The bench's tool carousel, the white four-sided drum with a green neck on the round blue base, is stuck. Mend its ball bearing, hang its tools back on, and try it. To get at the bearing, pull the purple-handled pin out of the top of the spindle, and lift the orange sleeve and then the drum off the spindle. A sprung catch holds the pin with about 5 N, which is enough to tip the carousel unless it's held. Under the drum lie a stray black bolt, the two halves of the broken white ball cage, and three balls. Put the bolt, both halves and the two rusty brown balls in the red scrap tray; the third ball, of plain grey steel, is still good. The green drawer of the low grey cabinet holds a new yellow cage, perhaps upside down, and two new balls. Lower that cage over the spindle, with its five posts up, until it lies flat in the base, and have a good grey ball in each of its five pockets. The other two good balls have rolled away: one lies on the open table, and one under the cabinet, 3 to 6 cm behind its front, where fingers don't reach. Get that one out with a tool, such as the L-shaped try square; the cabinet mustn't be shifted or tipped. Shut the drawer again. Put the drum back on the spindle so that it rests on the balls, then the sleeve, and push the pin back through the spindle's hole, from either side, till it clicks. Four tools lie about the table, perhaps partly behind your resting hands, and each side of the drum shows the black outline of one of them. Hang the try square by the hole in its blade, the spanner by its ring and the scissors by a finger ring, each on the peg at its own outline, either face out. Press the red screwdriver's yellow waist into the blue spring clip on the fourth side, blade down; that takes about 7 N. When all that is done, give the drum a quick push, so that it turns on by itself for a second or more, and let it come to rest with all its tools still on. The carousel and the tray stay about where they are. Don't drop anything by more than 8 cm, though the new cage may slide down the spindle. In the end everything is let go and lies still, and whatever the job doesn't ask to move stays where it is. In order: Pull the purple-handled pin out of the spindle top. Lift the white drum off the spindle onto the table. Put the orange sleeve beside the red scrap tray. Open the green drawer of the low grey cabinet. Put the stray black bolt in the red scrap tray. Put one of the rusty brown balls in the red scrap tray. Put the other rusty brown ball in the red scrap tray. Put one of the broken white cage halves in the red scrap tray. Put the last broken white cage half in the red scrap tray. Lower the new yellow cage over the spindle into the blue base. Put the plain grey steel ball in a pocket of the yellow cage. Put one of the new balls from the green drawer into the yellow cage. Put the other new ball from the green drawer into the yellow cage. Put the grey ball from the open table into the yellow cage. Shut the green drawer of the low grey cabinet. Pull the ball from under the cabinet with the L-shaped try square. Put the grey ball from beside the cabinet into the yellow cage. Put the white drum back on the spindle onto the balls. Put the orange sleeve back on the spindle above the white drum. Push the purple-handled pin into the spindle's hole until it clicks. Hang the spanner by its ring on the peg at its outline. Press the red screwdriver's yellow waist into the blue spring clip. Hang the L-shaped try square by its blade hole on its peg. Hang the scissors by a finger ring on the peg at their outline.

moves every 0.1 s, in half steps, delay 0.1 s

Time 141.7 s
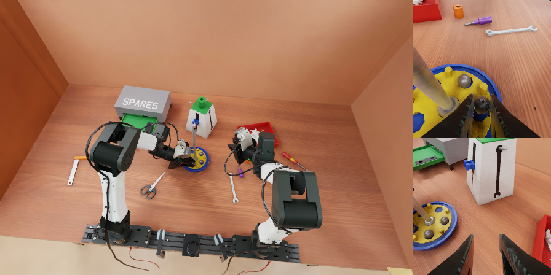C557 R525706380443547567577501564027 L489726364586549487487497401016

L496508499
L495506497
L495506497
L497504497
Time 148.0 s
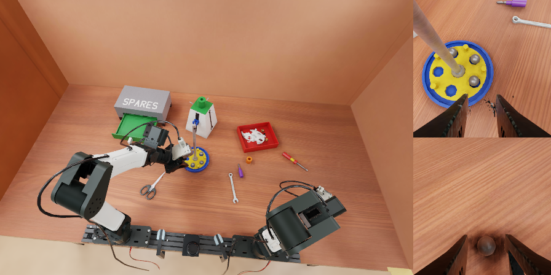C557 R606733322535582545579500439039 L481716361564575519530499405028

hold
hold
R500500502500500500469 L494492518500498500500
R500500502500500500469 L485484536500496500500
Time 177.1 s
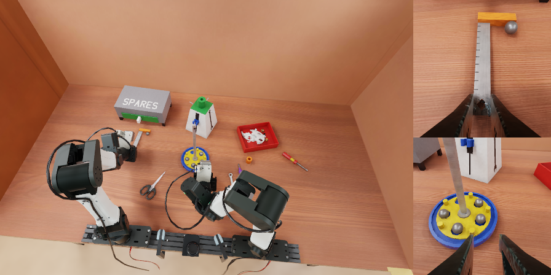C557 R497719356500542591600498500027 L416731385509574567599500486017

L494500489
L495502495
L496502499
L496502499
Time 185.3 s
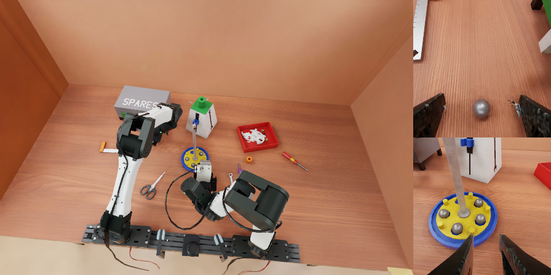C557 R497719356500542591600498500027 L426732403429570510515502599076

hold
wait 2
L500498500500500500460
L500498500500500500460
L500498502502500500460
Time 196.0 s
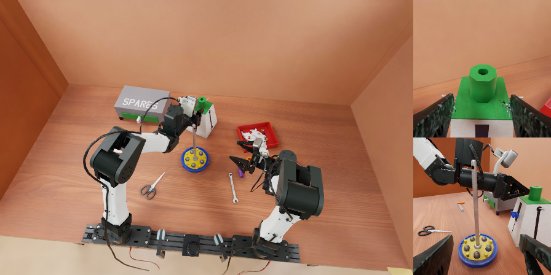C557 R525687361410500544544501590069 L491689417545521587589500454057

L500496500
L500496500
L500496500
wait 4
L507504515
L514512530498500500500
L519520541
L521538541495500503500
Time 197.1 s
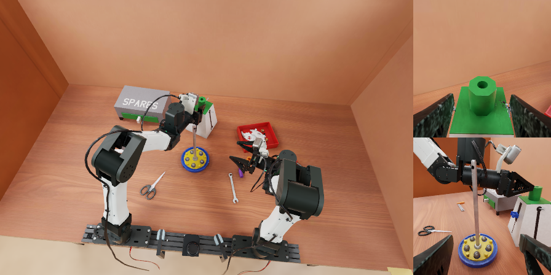C557 R525687361410500544544501590069 L492686420545518587589500454057

L517540531493500504500
L511534524495500503500
L507528513495500503500
L503526505495500503500
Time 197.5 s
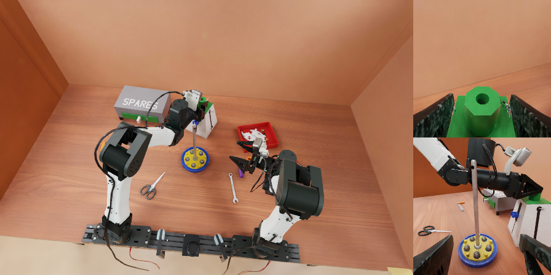C557 R525687361410500544544501590069 L495687425545518587589500454057

L500528502495500503500
L500530502493500504500
L500530502493500504500
L500528502493500504500
L500524500
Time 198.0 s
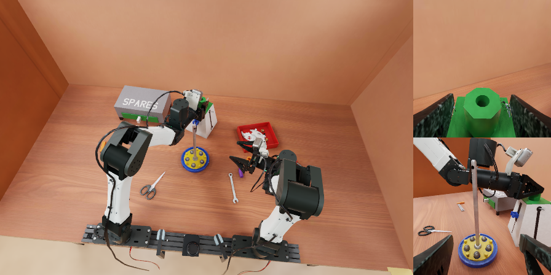C557 R525687361410500544544501590069 L495688426545519587589500454057

L500514500
L500506500
hold
hold
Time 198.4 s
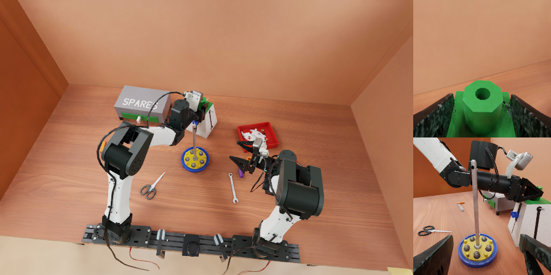C557 R525687361410500544544501590069 L495690426545521587589500454057

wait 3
L500500500500500500465
L500500500500500500465
L500500500500500500484
L498500500502500500490
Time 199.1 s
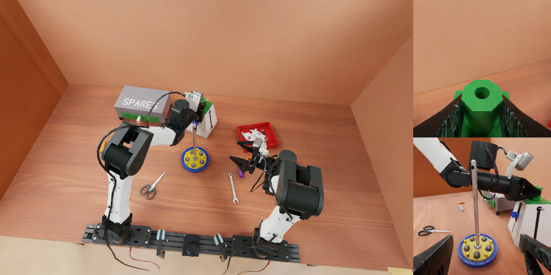C557 R525687361410500544544501590069 L495691426545521587589500454034

L498500500500500500490
L498500500500500500490
L500408500518500490490
L498314502537500480490
L487282495533500483490
L475250489530500487490
L460210478532502485490
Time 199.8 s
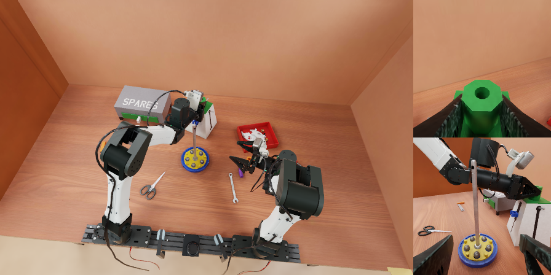C557 R525687361410500544544501590069 L495690425545526586589500454034

L451178474539502481490
L440164468541502481490
L435170463541504483490
L442186447540520485490
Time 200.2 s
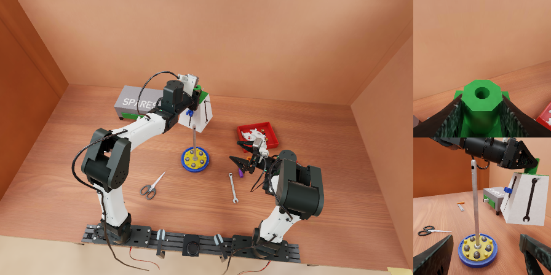C557 R525687361410500544544501590069 L489667423543530585589500455034

L449202431536536486490
L464220409536550488490
L480230388538560488490
L502252365540566487490
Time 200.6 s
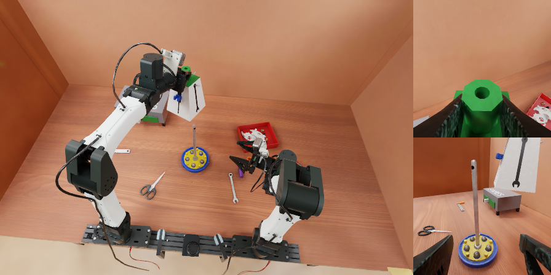C557 R525687361410500544544501590069 L480640418555532577582496443034

L516272345538568486490
L534300323538570486490
L547322306536572486490
L548356304530566487490
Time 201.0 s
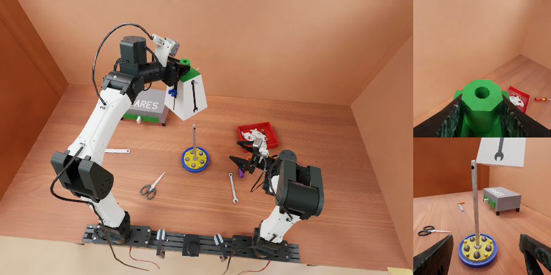C557 R525687361410500544544501590069 L483626404573530561565493425034

L545382308526558486490
L536410343526546486490
L521440377524534487490
L508470421518522490490
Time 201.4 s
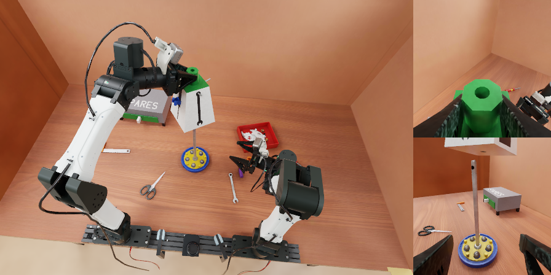C557 R525687361410500544544501590069 L490619385586527543546493412034

L502486451517514492490
L499474457517510494490
L496452452519510492490
L495446450519510492490
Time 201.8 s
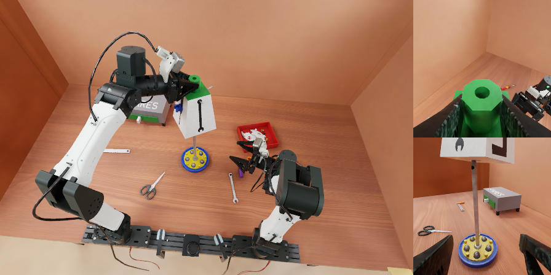C557 R525687361410500544544501590069 L491624383588526540544492410034

L496446452519510492490
L496448452519510492490
L496448452517510492490
L497448456517508492490
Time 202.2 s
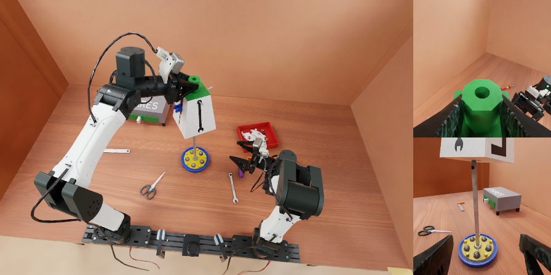C557 R525687361410500544544501590069 L491624382588526540543494410034

L499454465513508493490
L499470478509506496490
L500490492
L501498504
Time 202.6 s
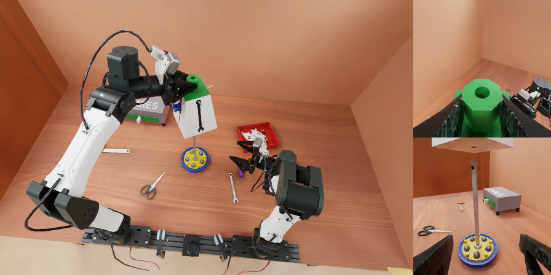C557 R525687361410500544544501590069 L491617376590520538539498408034

L499500506
L499500506
L500510502
L502518500503498503490
L501528496
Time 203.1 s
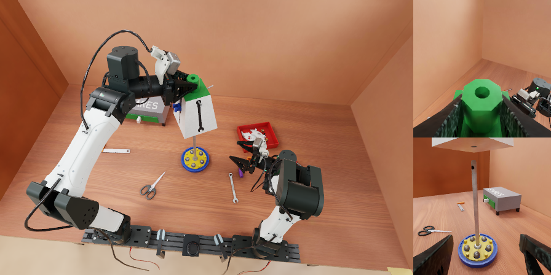C557 R525687361410500544544501590069 L491617376590520538539499408034

L498532492501496506490
L497520495503496503490
L495508497505496503490
L494500499504496501490
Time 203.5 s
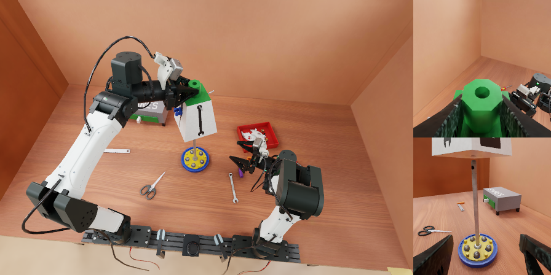C557 R525687361410500544544501590069 L492621375590521537538500407034

L494502501
L494502501
L494504501
L496504501
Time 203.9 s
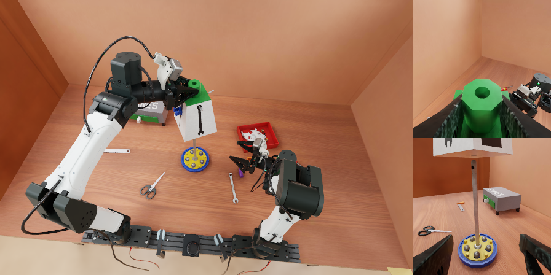C557 R525687361410500544544501590070 L491621375590521537538501408034

L496502501
hold
hold
hold
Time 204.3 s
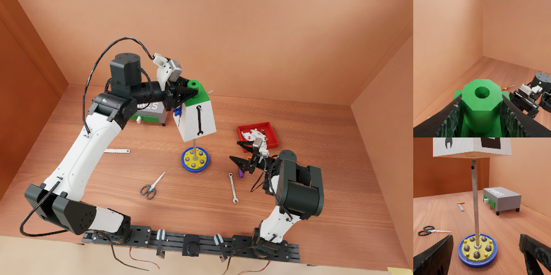C557 R525687361410500544544501590070 L491621375590521539539501408034

hold
L500506500
L500514500
L502518500
L502522500
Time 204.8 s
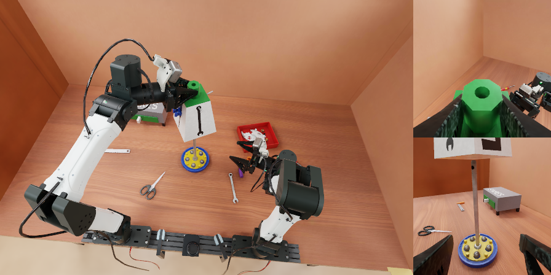C557 R525687361410500544544501590070 L491623375590521539539502408034

L502520500
L502518498
L504514499
L505514503
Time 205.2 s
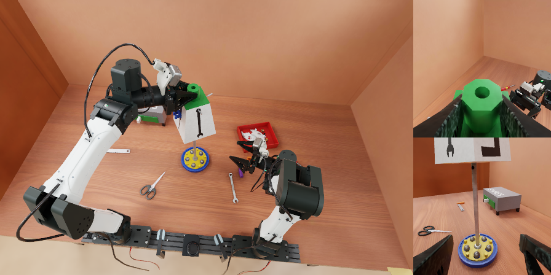C557 R525687361410500544544501590070 L491625374590520539540503408034

L505512503
L505508503
L505508503
L505506503
L505506503
L505506503
L506488509
L507472515
L506456511
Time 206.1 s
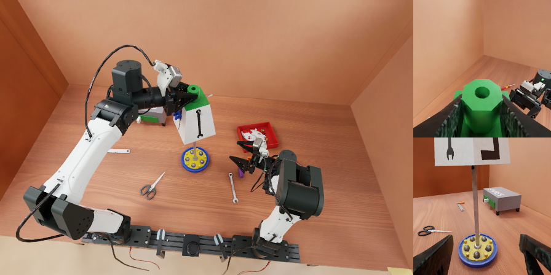C557 R525687361410500544544501590070 L491626375589522539540501408034

L503442503
L499434494
L498436492505500497490
L499456496
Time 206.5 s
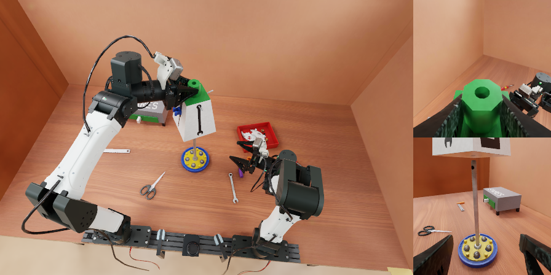C557 R525687361410500544544501590070 L491620375589523539540501408034

L502474500
L501486504
L501488506
L499488506
L499486506
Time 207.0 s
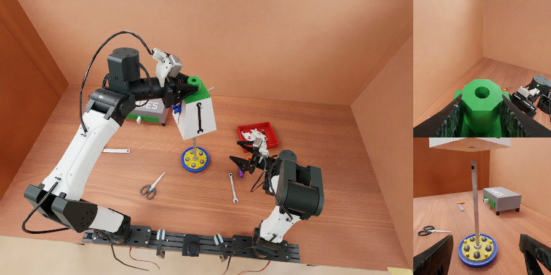C557 R525687361410500544544501590070 L491617374590522539539501408034

L499488504
L498488502
L498494500
hold
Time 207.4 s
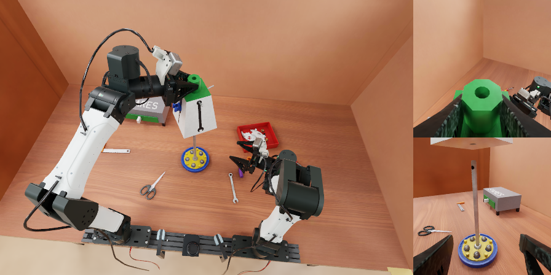C557 R525687361410500544544501590070 L491616375590521539539502408034

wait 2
L496502491502502500490
L494504481507502496490
L498528490502502500490
L500554498497502503490
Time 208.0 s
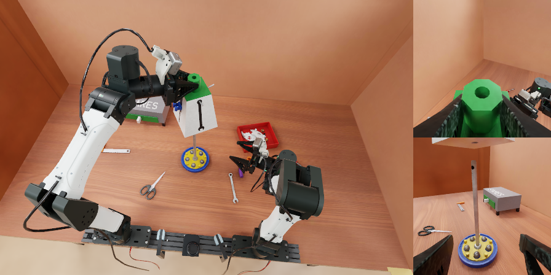C557 R525687361410500544544501590070 L491616375590520539540503408034

L500550498495500503490
L499532494
L498514490
L496506489
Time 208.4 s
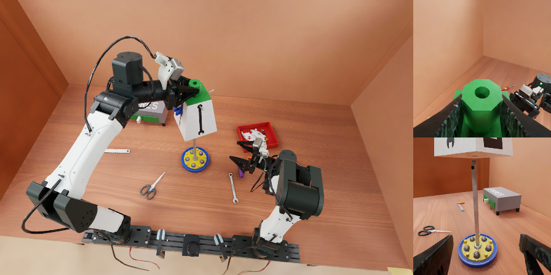C557 R525687361410500544544501590070 L492621376590522539540501408034

L496508489
L496508489
L496504491
L496498493
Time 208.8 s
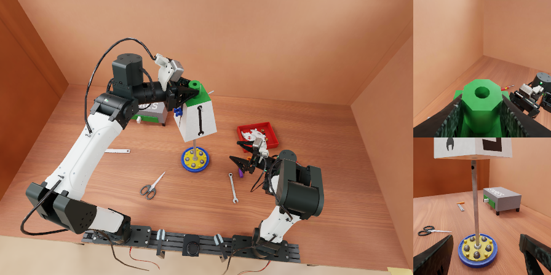C557 R525687361410500544544501590070 L492623375589522539540501408034

L497496495
L499498496
hold
hold
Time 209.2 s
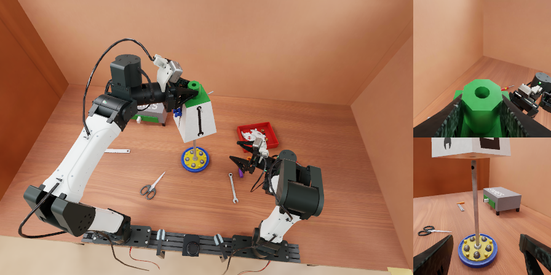C557 R525687361410500544544501590070 L491622374590521539540501408034

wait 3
L500508502
L500514502500502500490
L500520500
L502520498
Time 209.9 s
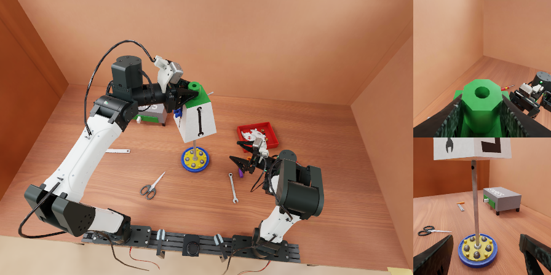C557 R525687361410500544544501590070 L491624375590521539540502408034

L501518496
L502520500
L502516500
L500508500
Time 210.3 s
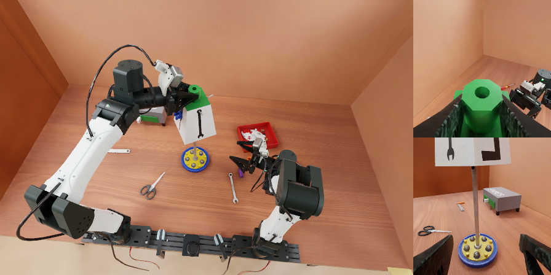C557 R525687361410500544544501590070 L491626375590522539540502408034

hold
hold
hold
hold
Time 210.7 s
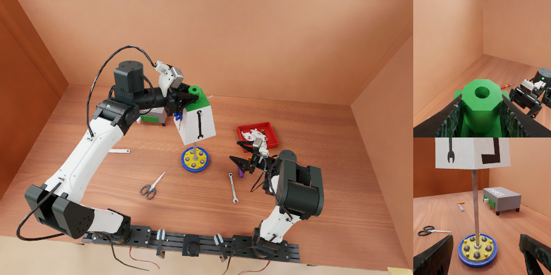C557 R525687361410500544544501590070 L491627375590522539539502408034

hold
hold
hold
hold
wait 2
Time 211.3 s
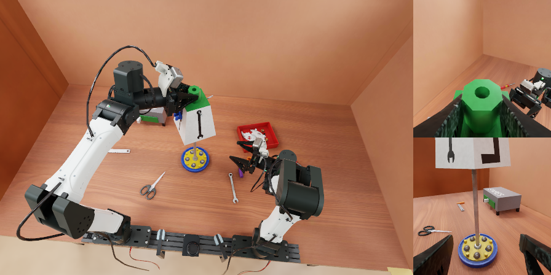C557 R525687361410500544544501590070 L491627375590522539539502408034

L502518498498500500504
L502536498
L500562500
L500576500
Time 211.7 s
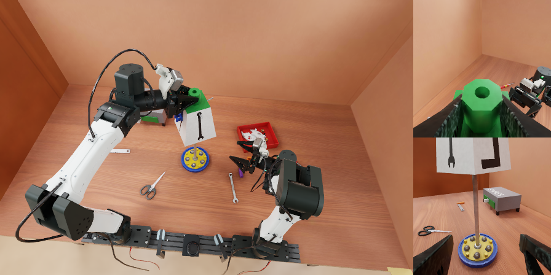C557 R525687361410500544544501590070 L492630374590521538538502408034

L500582500
L500582498
L500578498
L499576496
